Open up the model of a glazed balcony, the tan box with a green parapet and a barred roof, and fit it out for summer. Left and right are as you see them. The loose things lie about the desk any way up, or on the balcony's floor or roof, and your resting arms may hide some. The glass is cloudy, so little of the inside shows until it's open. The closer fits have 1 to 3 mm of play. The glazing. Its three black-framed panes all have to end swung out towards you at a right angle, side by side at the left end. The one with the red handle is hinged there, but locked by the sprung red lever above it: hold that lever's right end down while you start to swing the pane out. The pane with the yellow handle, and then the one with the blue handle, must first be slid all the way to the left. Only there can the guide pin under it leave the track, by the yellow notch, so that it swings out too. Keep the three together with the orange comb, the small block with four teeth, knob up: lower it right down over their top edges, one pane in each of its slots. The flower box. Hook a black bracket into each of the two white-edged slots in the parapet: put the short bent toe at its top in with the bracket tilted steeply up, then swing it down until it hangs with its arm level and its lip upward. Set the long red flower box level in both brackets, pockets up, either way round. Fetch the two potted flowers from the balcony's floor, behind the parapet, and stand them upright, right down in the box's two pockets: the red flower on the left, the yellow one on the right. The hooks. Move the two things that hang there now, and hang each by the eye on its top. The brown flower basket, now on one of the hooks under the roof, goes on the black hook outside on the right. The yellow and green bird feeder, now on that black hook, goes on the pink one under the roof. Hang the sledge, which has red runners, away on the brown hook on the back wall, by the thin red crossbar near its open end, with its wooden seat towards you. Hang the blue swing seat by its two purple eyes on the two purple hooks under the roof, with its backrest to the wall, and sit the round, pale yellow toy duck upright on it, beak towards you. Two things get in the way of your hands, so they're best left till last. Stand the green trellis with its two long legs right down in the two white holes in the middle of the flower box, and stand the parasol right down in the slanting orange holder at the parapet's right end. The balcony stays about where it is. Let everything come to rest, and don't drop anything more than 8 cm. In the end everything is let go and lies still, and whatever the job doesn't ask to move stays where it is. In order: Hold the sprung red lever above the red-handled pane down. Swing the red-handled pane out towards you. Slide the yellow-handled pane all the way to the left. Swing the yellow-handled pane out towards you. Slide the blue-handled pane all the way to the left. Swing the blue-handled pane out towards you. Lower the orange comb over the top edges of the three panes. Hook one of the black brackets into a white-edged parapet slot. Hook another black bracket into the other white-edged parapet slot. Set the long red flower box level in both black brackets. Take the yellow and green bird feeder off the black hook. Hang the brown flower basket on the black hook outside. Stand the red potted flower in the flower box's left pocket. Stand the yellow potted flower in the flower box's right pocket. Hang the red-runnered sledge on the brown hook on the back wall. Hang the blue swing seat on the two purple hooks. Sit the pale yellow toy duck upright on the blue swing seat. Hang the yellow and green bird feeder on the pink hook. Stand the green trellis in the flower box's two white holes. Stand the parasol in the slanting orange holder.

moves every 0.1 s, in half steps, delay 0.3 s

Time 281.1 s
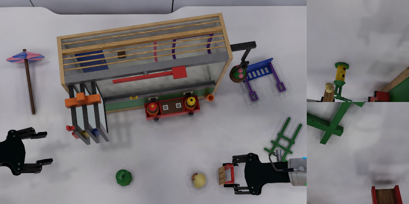C572 R544705271418558500501501400040e598609259 L446683282583550523468510594054e400596250

R496502496
R496502496
R496502496
R496502496
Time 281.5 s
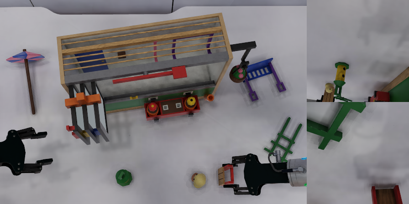C572 R544707271418558500501501400040e598611258 L446683282583550523468510594054e400596250

hold
hold
hold
R500502500500500500515 L508500497494496497500
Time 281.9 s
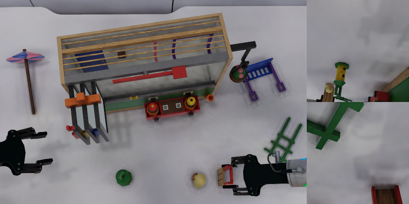C572 R544707270418558499501500400040e598611258 L446683282583550523468510594054e400596250

R500502500500500500515 L515500496486494496500
R500502500500500500512 L525500493477490493500
L531498491473486493500
R506496499 L538498486469486492500
R510492499 L538498488469484492500
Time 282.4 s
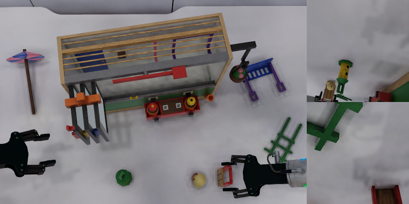C572 R544707270418558499501500400052e598611258 L448683281584550522465518592054e400595251

R518488502 L539498490469484492500
R524486505 L538498488467484492500
R531476512502502498500 L537498490469484492500
R536466518504504496500 L537500490467484492500
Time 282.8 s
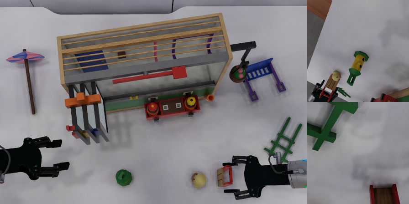C572 R545706270418557499501500400053e598610258 L456683278584550520457540581054e402592254

R541454531511508493500 L535500490468486494500
R544448541513510489500 L535500492474488495500
R538452540511510491500 L527498493480490496500
R537450542511510491500 L527500493478490496500
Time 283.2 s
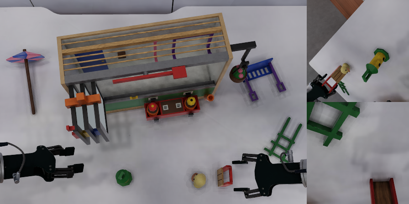C572 R550701271419558501500502400053e602605259 L463683276585550518451560563054e404590256

R540448541513512491500 L529500491474488495500
R536454538511510491500 L527500493478492496500
R531462532509508493500 L529502491476490495500
R527464529509506493500 L537502492470486495500
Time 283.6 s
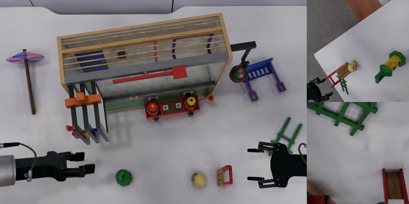C572 R556691277422562510494509401053e607591261 L469683275585550517448571547054e406589259

R520478520507504495500 L542500489466484494500
R511492513 L541500491466484494500
R504500504 L541502491466484494500
R502500504 L541502491466486496500
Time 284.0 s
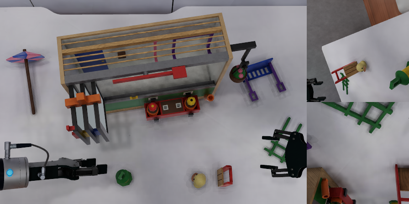C572 R561684282426564518490515402053e609581260 L476683273585550515448581527054e409589261

R502500504 L541502491466486496500
R502500504 L541502493466484496500
L541504493466484496500
L541502493466484494500
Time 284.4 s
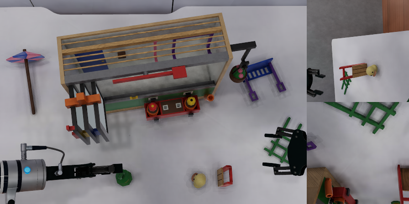C572 R562684283426565518490516402053e610580260 L483683272585550512449586499054e412589264

L543504493466484494500
L543506495466484496500
L543508497466484496500
L543508497468486496500
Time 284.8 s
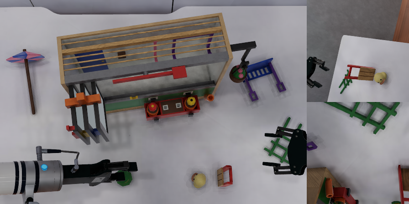C572 R562684283426565519490516402053e610580260 L491684270586551511454584472054e417589266

L543512497468486496500
L542512499468484496500
L543514497466484498500
L542516499466484498500
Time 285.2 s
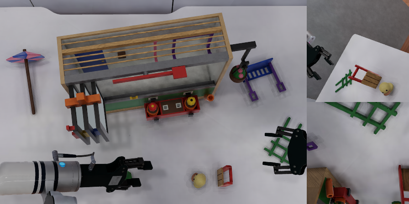C572 R562684283426565519490516402053e610580260 L499686270586551508461575446054e422591268

L544518501468484496500
L544518499468484496500
L545520497468486498500
L546520499468486498500
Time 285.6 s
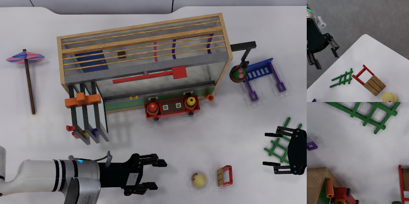C572 R562684283426565519490516402053e610580260 L507689270586551507471559425054e428594270

L546520499468484498500
L547520497466484498500
L549524497466484498500
L552524500468486498500
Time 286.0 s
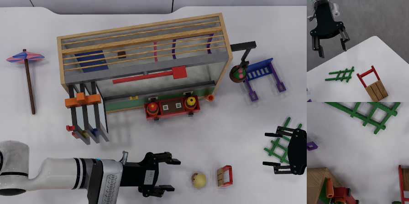C572 R562684283426565519490516402053e610580260 L515693270586551505482539410054e435599270

L551522498472488499500
L543518497480492498500
L535516496484492498500
L525512497488496499500
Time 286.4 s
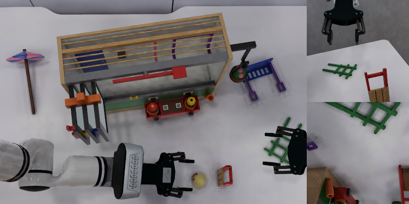C572 R562684283426565519490516402053e610580260 L524698271586551503494515401054e442603269

L519510496492498499500
L516508498
L516508498496498500500
L514508498
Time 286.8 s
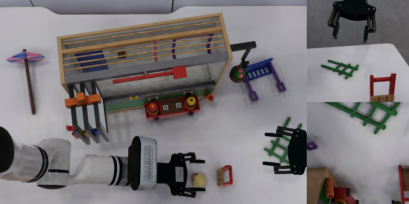C572 R562684283426565519490516402053e610580260 L530701271586551501499504400054e447607268

L514506498496498500500
L516506500
L512506501498500500500
L506502499
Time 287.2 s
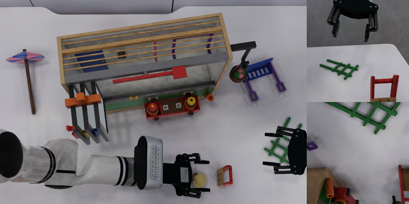C572 R562684283426565519490516402053e610580260 L533702270586551501500502400054e449609267

Le492504497
Le492504499
hold
hold
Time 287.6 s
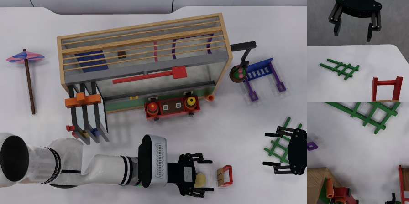C572 R562684283426565519490516402053e610580260 L535703271586550501500501400054e451610266

hold
hold
L504500498
L506500501
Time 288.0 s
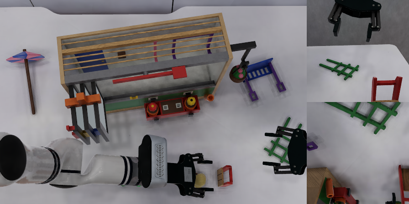C572 R562684283426565519490516402053e610580260 L535703271586550501500501400054e450610266

L510500499
L514498502
L520498502
L522498502500498500500
L520502500
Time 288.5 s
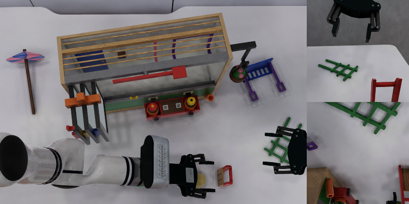C572 R562684283426565519490516402053e610580260 L536703270586551500500500400054e450610266

L514504500
L512506501e499512492
L512506501e499512492
L510508499
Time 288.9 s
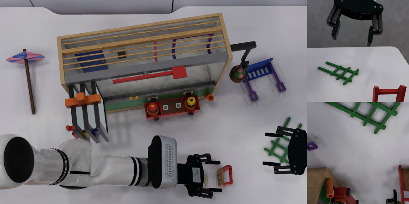C572 R562684283426565519490516402053e610580260 L540703270586550501501500400054e452610265

L512508499
L512508499
L512508497
L506506497
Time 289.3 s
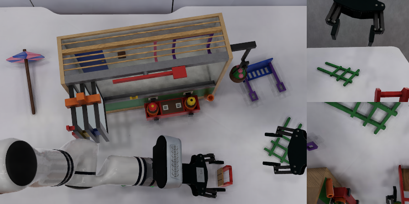C572 R562684283426565519490516402053e610580260 L542704271586551501501500400054e453612264

L502504498
L500502500500500500474
L500500500500500500474
L500500500500500500483
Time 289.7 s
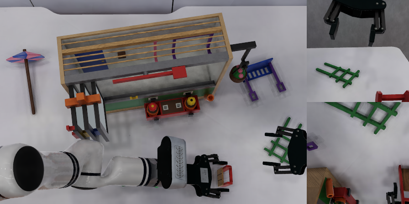C572 R562684283426565519490516402053e610580260 L544705271586550501501500400054e455613263

L500500500500500500489
L500500500500500500489
L500500500500500500489
hold
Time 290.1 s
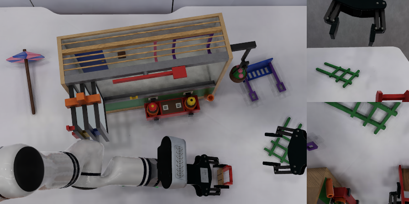C572 R562684283426565519490516402053e610580260 L544705271586550501501500400040e455613263

hold
L500488500
L500474500
L499462506
L497458508e471468523
L497474508e478482514
L495492508
L498502502
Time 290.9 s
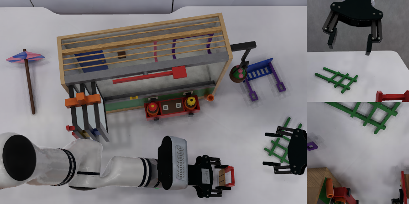C572 R562684283426565519490516402053e610580260 L544700270586550501501500400040e453609266

hold
hold
L495482508500496502490
L490464515497490506490
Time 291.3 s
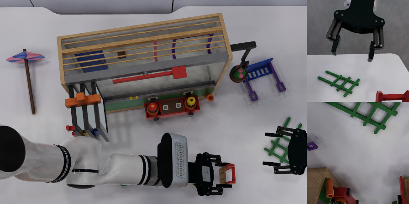C572 R562684283426565519490516402053e610580260 L544698271586550501501500400040e450607267

L478456536497478510490
L466460549496470514490
L458470552490462515490
L456476551488460515490
L460476554492460513490
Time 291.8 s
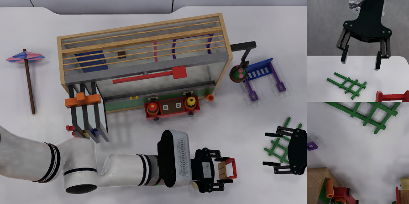C572 R562684283426565519490516402053e610580260 L542691274584554509510502400040e444601270

L463474556497462512490
L466476553499462510490
L464476550499462510490
L465478546499462508490
